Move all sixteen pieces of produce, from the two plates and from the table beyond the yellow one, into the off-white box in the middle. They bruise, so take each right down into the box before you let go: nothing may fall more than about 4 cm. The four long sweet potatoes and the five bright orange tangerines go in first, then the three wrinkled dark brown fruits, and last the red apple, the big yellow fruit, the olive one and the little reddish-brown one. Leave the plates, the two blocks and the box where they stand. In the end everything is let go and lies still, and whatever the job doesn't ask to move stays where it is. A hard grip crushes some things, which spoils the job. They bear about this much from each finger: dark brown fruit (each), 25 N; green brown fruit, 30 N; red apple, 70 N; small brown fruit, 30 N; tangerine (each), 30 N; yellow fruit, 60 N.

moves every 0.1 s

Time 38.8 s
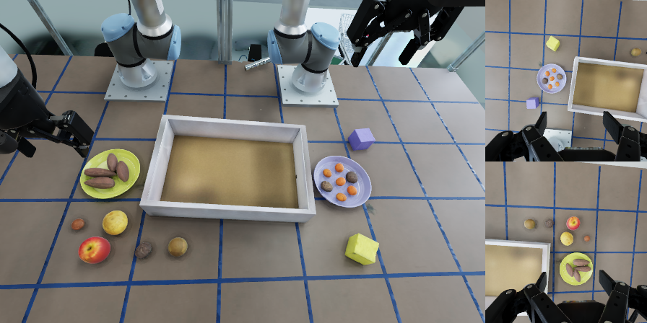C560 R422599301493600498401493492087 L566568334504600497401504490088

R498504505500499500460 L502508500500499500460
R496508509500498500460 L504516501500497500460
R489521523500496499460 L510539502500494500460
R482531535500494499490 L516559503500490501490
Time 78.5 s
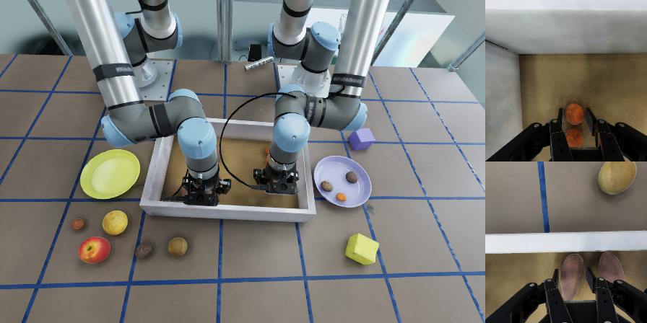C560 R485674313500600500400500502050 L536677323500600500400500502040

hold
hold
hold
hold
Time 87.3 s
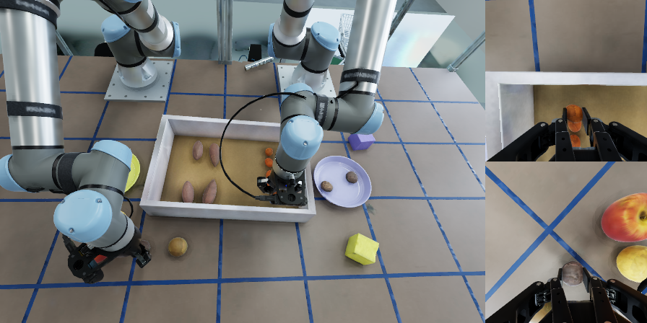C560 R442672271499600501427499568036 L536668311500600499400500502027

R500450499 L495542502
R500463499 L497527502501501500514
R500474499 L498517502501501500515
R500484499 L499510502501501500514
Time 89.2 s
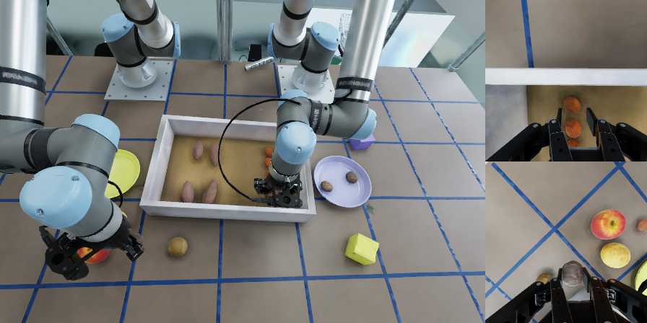C560 R443654273499600500422499563036 L536669312500600500400500502042

R531457568500474500500 L536407509500505500500
R538468585500470500500 L561416517500512500500
R543478596500467500500 L581429524499519500500
R546488602500466500500 L598451530499529500517
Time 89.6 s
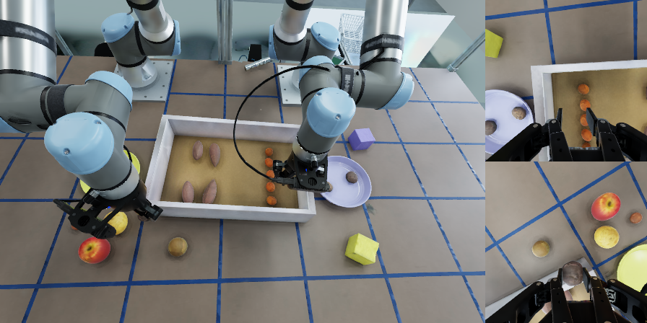C560 R451646292499600500410499543036 L548649315500600500401500511042

R547496605500466500500 L609470534500537500517
R547508605500468500500 L614484536500544500517
R546519604500470500500 L617492538500549500517
R541538593500475500500 L618504538500552500508
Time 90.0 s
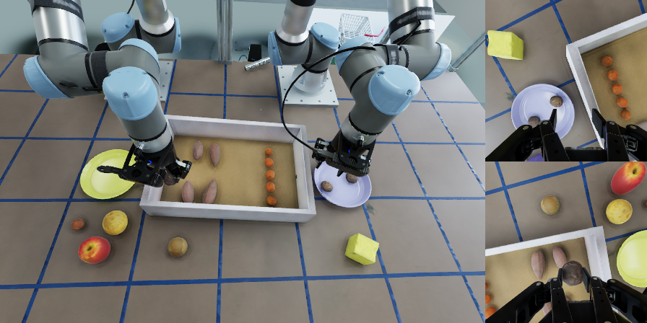C560 R462647317499600500401499517036 L575644324500600500410500544059

R537554584500479500500 L617513538500554500500
R527565563500486500500 L604533534499552500500
R520571546500491500500 L592551530499550500500
R512567529501495500500 L567562522499543500500
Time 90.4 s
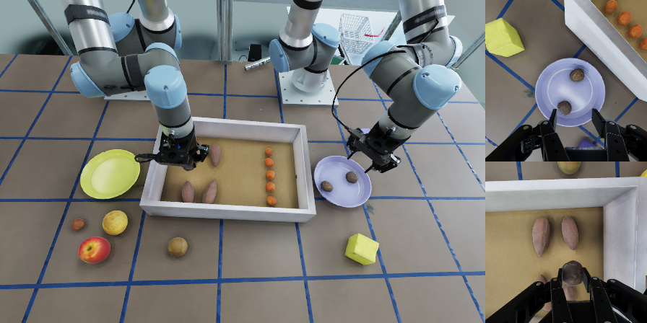C560 R469661333500600499400500504036 L601651332500600499437500578059

R507563518 L545568515500537500500
R504549510 L526558509500527500500
R502538506 L514547505500518500500
R501525503500500500514 L507531503500511500500
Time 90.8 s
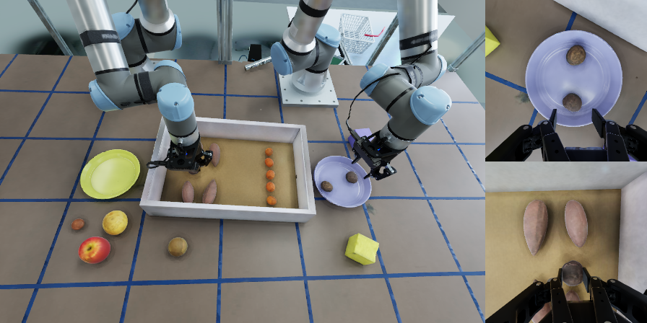C560 R470673336500600500400500502036 L609665335500600499459500591059

R500515502500500500514 L504518502500506500500
R500509501500500500514 L502509501500503500500
R500505501500500500514 L501504501
R500503501500500500506 L501502500
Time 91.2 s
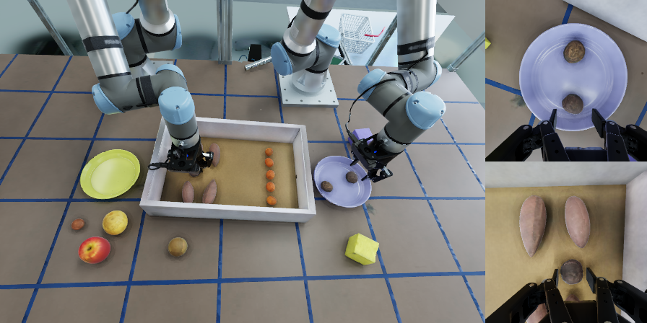C560 R470676337500600500400500502051 L609668335500600499462500593059

R500502501
hold
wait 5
R500492500 L500508500
R500483500 L500516501
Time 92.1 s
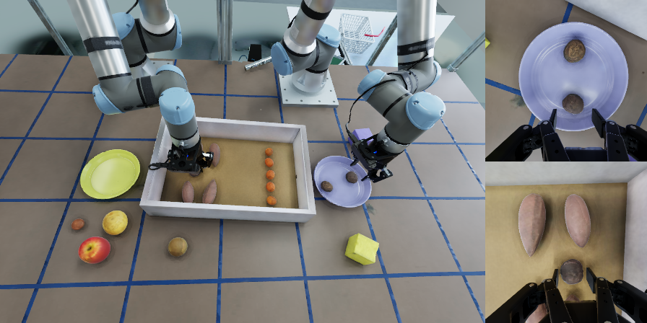C560 R470676337500600500400500502051 L610669335500600499462500593059

R498459496 L500525501
R495436492 L500532501
R482420478500499500500 L500529501
R469411464 L500524500
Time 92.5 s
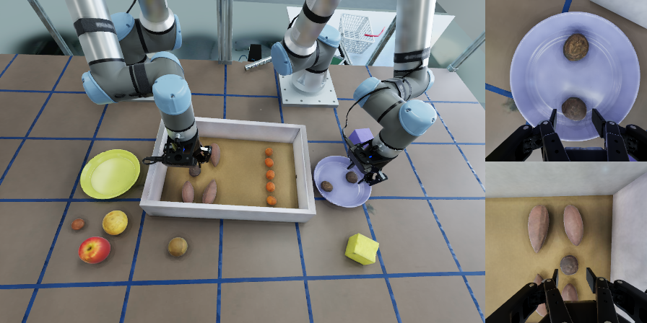C560 R469664335500600500400500502051 L610675335500600499462500593059

R451421446500495500500 L499517500
R437434431500492500500 L499511500
R426454420499487500536 L499506500500500500481
R419471414499484500536 L499503500500500500481
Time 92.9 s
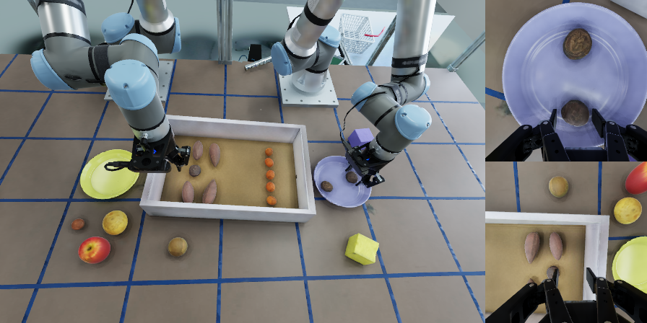C560 R456648320499600500400500496051 L610678335500600499462500593059

R416484410500481500536 L499501500500500500481
R414492408500479500536
R413498407500478500527 L499491500500500500491
R412502407500478500512 L499482500
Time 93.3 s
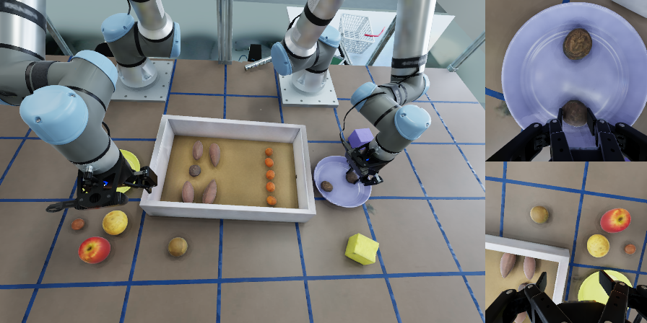C560 R436645298499600500402500479087 L610678335500600499462500593040

R415512410500478500500 L500463501
R418521414500479500500 L500446499
R433534430500482500500 L501446499
R447544446500484500500 L501451499
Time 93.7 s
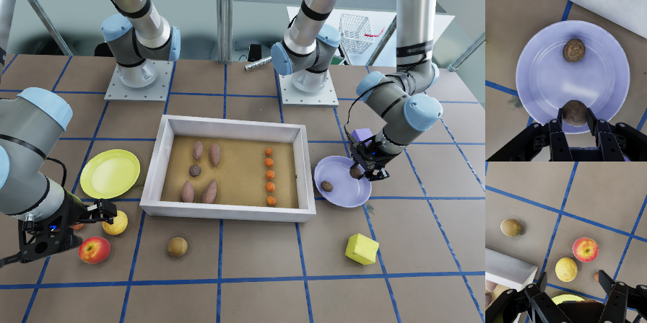C560 R418650278499600501407500462086 L609669335499600500462500593041

R465543465500489500500 L501464500
R479538479499492500500 L501475500
R488526488499496500500 L501485500
R494516494 L501491499
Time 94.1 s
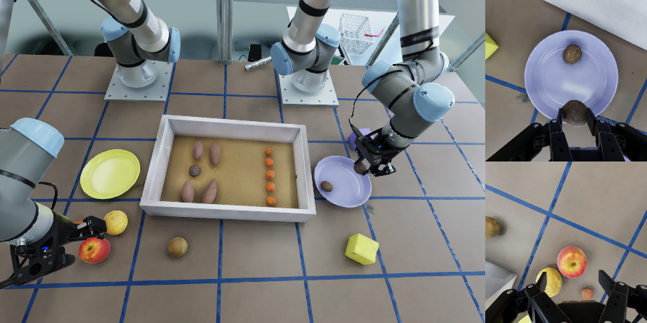C560 R411659271499600500411500455086 L609662335499600500462500593041

R496508497 L502494499
R498504499 L502496499
R498502499 L502497499
L501498499
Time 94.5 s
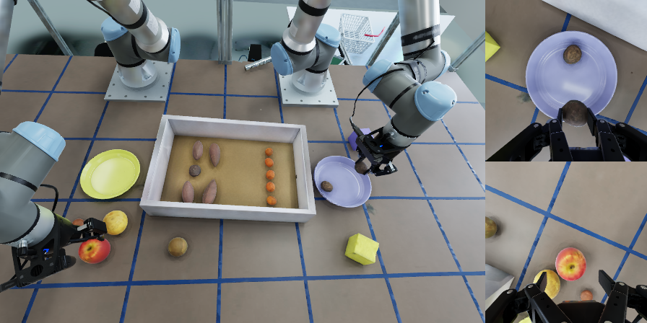C560 R411660271499600500411499455086 L609661335499600499462500593041

L501498500
hold
hold
hold
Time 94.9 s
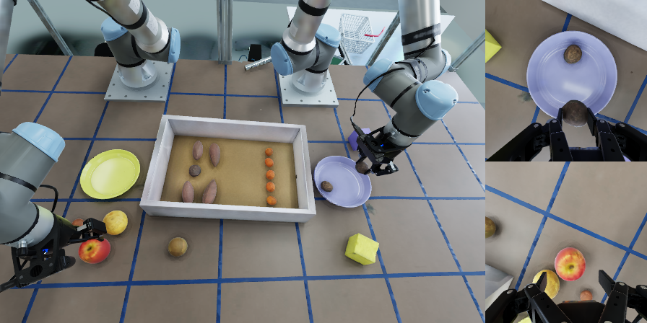C560 R411660270499600500411499455086 L610661335500600499462501593041

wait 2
L499493500500497500500
L499486500500494500500
L484471504500487500500
L469457508500480500500
L442457516500472500500
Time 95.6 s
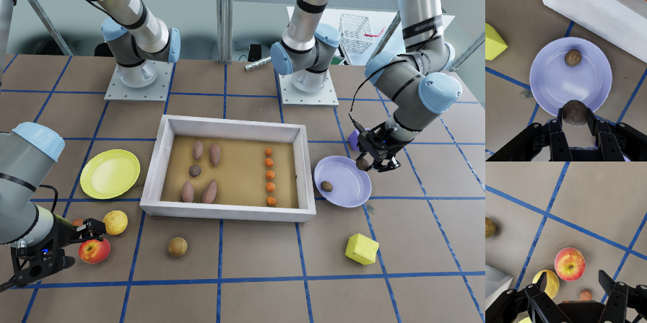C560 R411660270499600500411499455086 L607655336500600499454500589041

L421461522500465500500
L404472528500459500500
L393483532500455500500
L387490534500452500500
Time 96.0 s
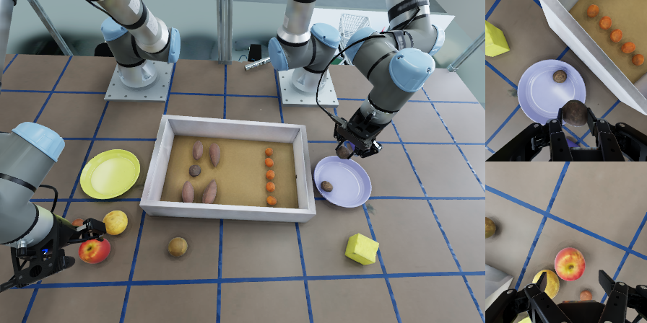C560 R411660270499600500411499455086 L585647341500600499428501569041

L385495535501450500500
L384499536501451500500
L383501536501452500500
L384509536500457500500
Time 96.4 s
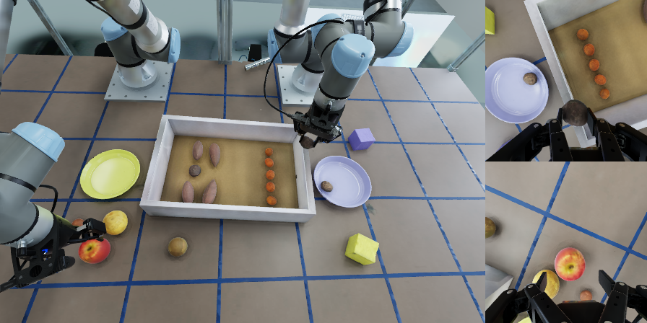C560 R411660270499600500411499455086 L557646349500600499406500535041

L385516536500462500500
L394535533500470500500
L403551531500477500500
L425566524500485500500
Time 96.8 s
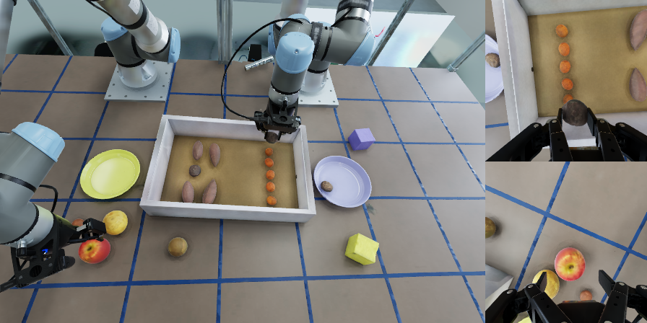C560 R411660270499600500411499455086 L531653356500600499400500508041

L445575519500491500500
L465572513501496500500
L480567509
L489553506
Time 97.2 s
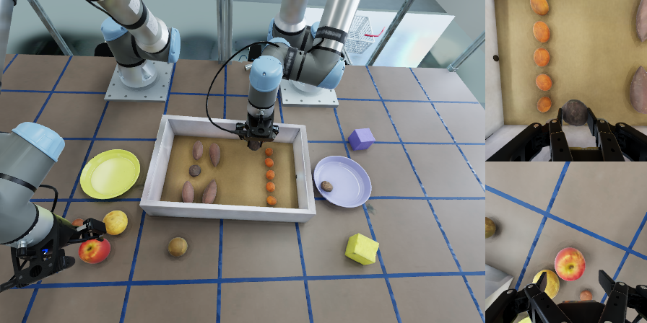C560 R411660270499600500411499455086 L521669359500600499400500502041

L495540504
L497526503500500500514
L499516502500500500514
L499509502500500500514
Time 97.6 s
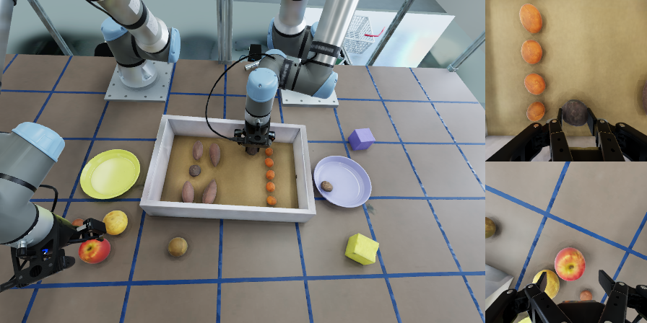C560 R411660270499600500411499455086 L520677359500600499400500502045

L499505501500500499514
L499503501500500499506
L500502501
hold
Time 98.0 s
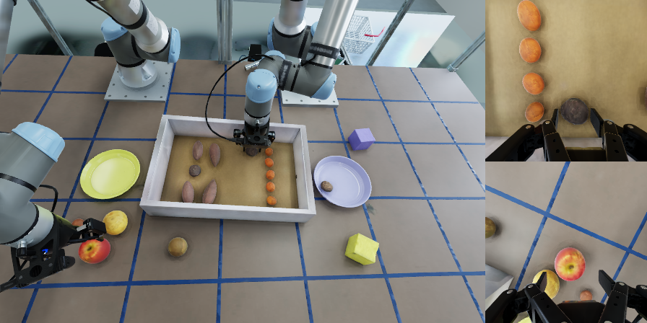C560 R411660270499600500411499455086 L520678360501600500400501502055

hold
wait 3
L500492500
L500484500
L501461499
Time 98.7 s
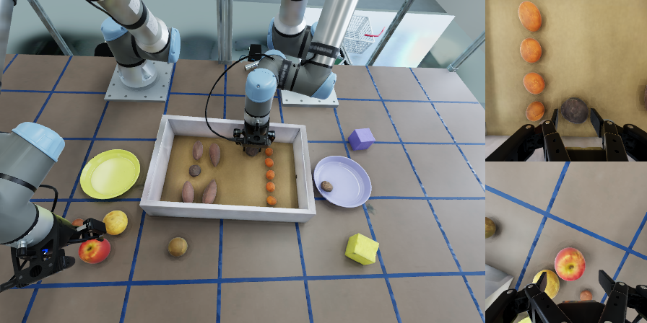C560 R411660270499600500411499455086 L520676360501600500400501502055

L503440498
L515421492500502501500
L528408486500504501500
L550415474500512501500
